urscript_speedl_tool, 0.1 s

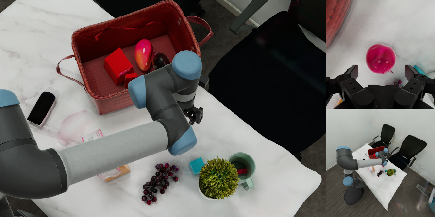R 47 1282 411, -5 99 -16, 86 -4 -50, 85. Camera 1399, 0 95 32, 100 0 0

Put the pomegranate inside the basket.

speedl(in_tool([0.000, 0.000, 0.000, 0.00, 0.00, 0.00]), a=5)
rq_move(0)
